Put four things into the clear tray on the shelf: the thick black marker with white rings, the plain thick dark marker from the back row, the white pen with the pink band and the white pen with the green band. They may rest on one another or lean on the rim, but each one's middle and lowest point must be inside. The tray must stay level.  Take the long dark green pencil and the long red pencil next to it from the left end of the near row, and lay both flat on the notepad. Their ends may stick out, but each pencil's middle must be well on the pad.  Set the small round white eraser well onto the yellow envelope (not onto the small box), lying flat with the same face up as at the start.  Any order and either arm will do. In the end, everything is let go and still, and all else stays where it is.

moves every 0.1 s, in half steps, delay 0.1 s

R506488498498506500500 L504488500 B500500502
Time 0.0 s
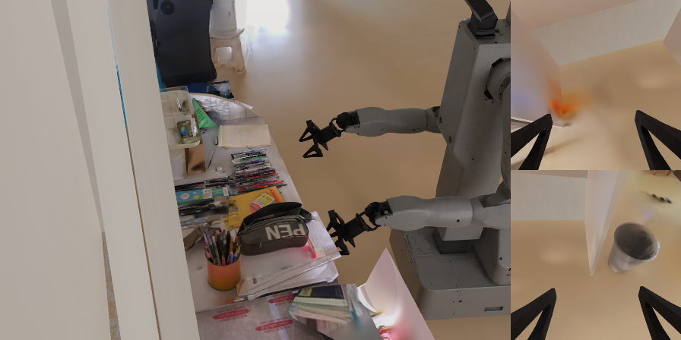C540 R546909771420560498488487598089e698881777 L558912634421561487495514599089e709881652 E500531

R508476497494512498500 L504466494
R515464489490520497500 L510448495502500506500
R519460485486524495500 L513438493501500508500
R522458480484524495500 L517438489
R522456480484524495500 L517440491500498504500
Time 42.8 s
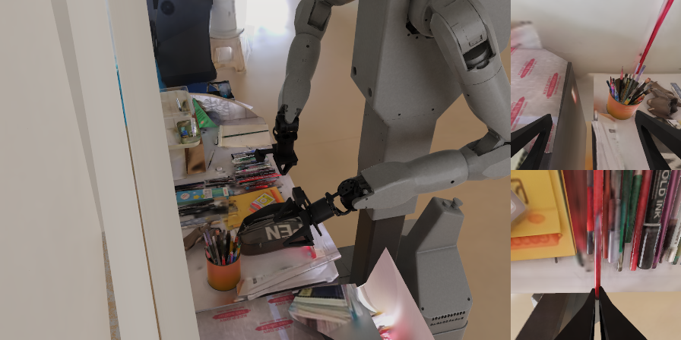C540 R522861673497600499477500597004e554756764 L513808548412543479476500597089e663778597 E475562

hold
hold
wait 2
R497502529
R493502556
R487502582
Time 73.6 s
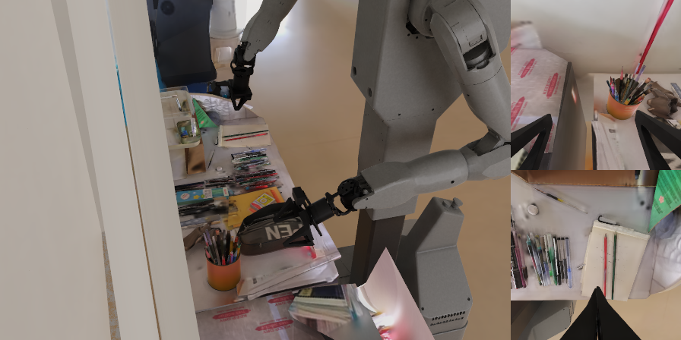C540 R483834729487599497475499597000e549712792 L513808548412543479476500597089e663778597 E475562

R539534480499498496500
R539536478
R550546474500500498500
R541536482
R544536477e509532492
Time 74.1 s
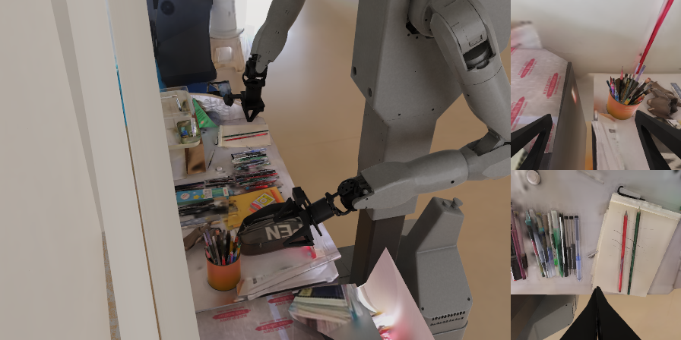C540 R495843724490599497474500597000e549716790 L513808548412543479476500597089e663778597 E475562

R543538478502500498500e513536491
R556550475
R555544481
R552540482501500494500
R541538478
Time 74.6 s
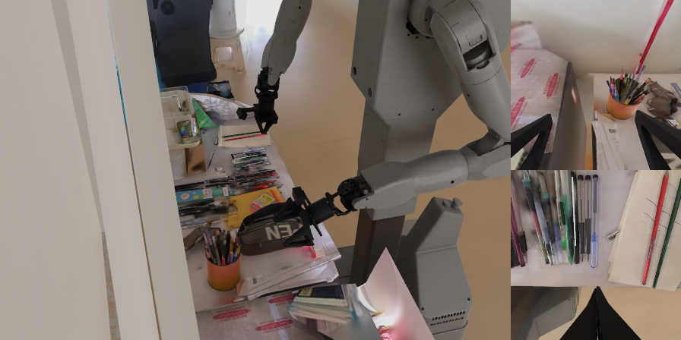C540 R507852719494600498473500596000e551723788 L513808548412543479476500597089e663778597 E475562

R544544473
R537534479
R548538483501498494500
R545540481
R541542480e515540485
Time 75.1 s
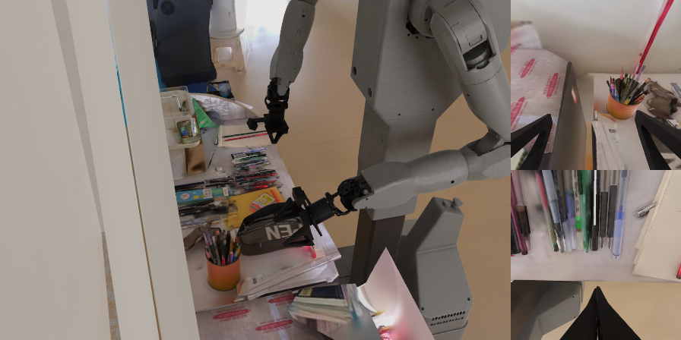C540 R516860715495600498474500596000e551729785 L513808548412543479476500597089e663778597 E475562

R533542471500500498500e513544481
R530544474
R499530482
R475514488
R466504490
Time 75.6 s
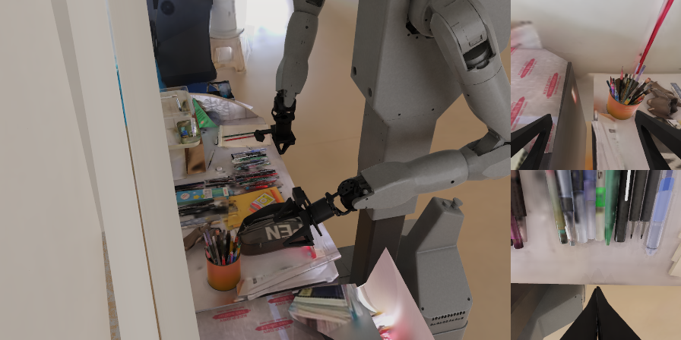C540 R522868710497600499473501596000e553736781 L513808548412543479476500597089e663778597 E475562

R473502495
R479502496
R483504495
R480504492
R480502492
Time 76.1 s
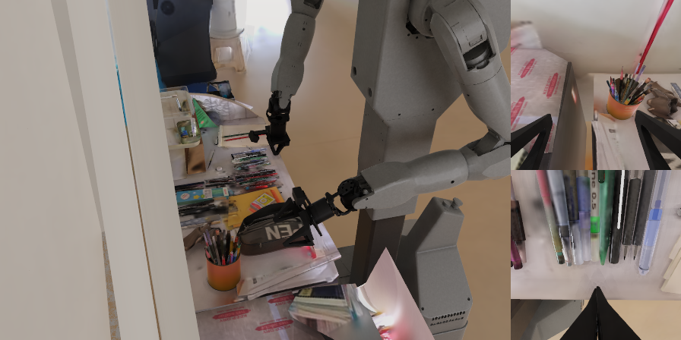C540 R517869710496600499474500596000e551737779 L513808548412543479476500597089e663778597 E475562

R478502492
R478502494
R485500495
R491500496
R493500497
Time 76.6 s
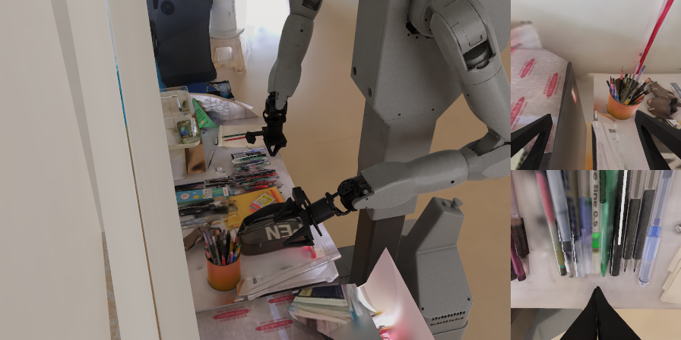C540 R514869709496600499474500596000e550738778 L513808548412543479476500597089e663778597 E475562

R496500499
R495500497
R495500497
R496500499
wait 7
R496506499
R492508500500502498500
R485508497
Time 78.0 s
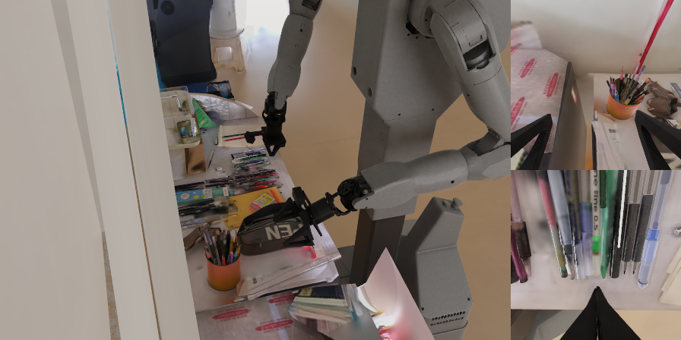C540 R513869708496600499474500597000e550738778 L513808548412543479476500597089e663778597 E475562

R479504496
R476502492
R476502492
R487506494
R495508497
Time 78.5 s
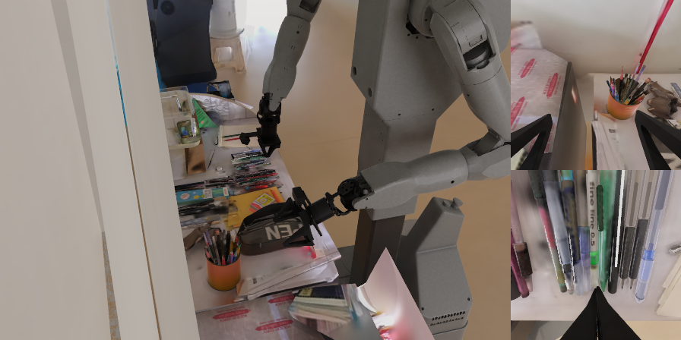C540 R509869708496600499475500597000e548739776 L513808548412543479476500597089e663778597 E475562

R500508500500498500516
R500506500500500500516
R502504500502500500510
R502504500
R502504500
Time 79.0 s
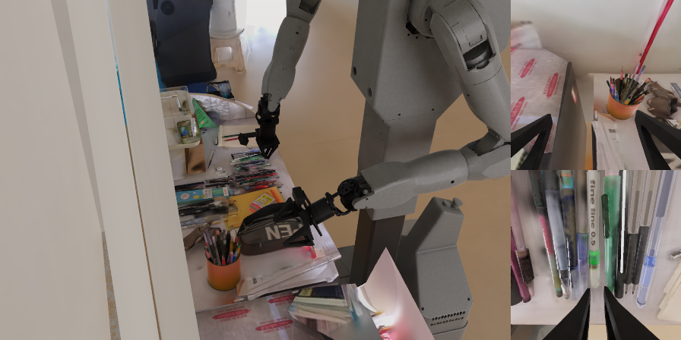C540 R508870707496600499475500597014e548740775 L513808548412543479476500597089e663778597 E475562

hold
R498498500
R496494501
R487494498
R483498495
R480500494
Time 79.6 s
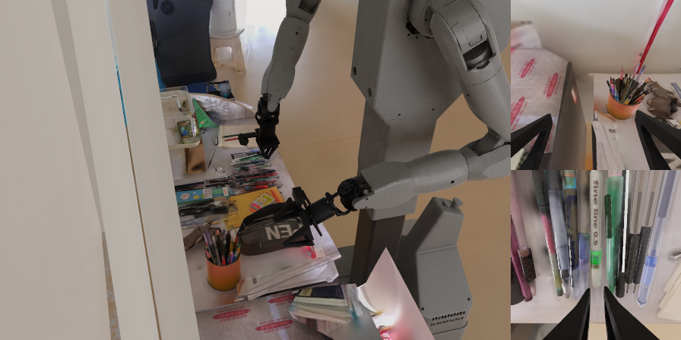C540 R507869707497600499474500597014e548740775 L513808548412543479476500597089e663778597 E475562

R481500496
R485500495
R489506496
R491510498
R495508497
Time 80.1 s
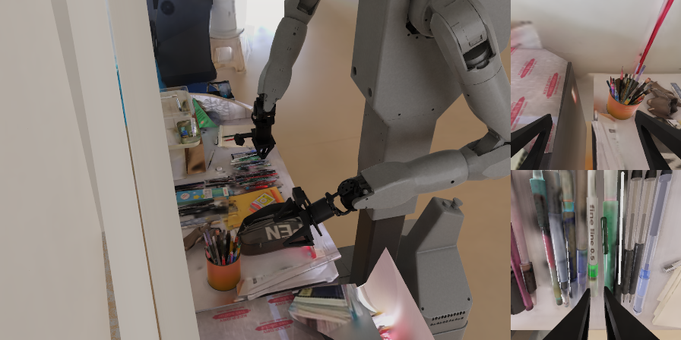C540 R504869706496600500474499597014e546740774 L513808548412543479476500597089e663778597 E475562

R498504498
hold
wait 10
R500504500498500500495
R500504500500500500495
R500502500500500500495
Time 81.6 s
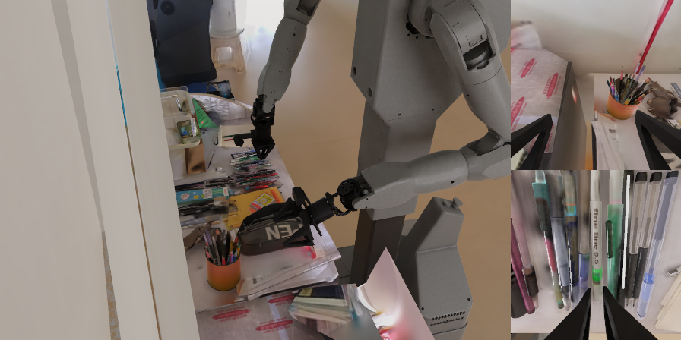C540 R504870706497600499474500597011e546741773 L513808548412543479476500597089e663778597 E475562

R500502500500500500495
R500502500500500500495
R500502500500500500495
R500504500500500500495
R500502498500500500495
R500502500500500500507
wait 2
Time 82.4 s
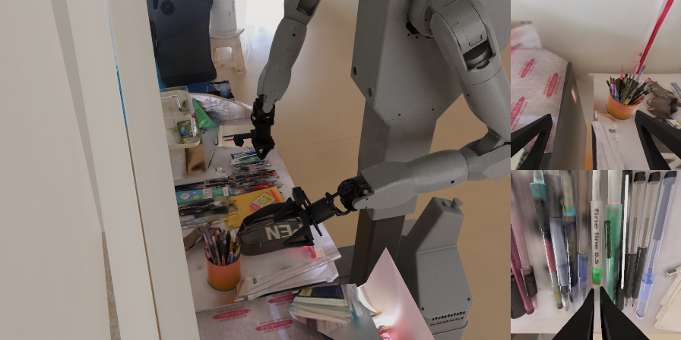C540 R504870706497600499474500597006e546741774 L513808548412543479476500597089e663778597 E475562

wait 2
R500496500
R500490500
R500462498
R498440502
R493456503
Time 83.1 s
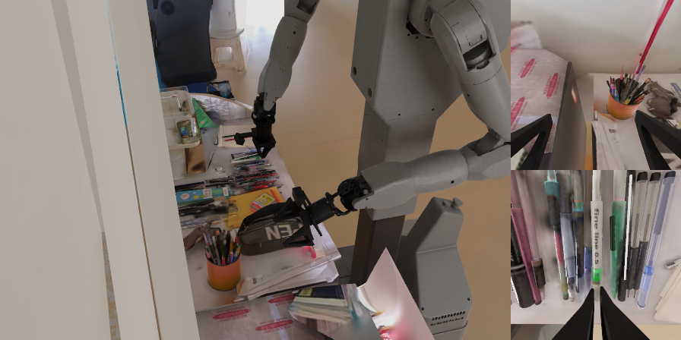C540 R505866705497600499474500597006e546739775 L513808548412543479476500597089e663778597 E475562

R491484506
R499502506
R506504499
R504504499
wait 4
R492478510498500502500
R484454521499500506500
